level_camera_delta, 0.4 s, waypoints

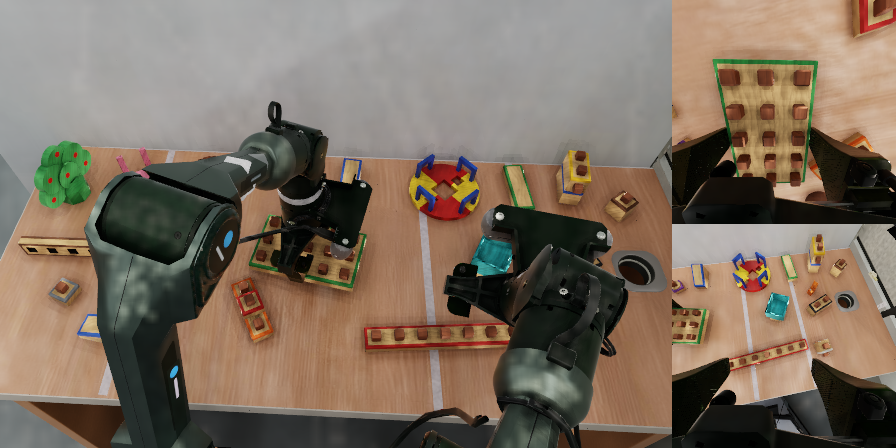R 203 554 286, 11 89 44, 97 0 -24, 100. L -43 678 441, 2 100 0, -26 1 -96, 95. Camera 712, 0 81 58, 100 0 0

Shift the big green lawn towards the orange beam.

R500500500 L495509501499503500459
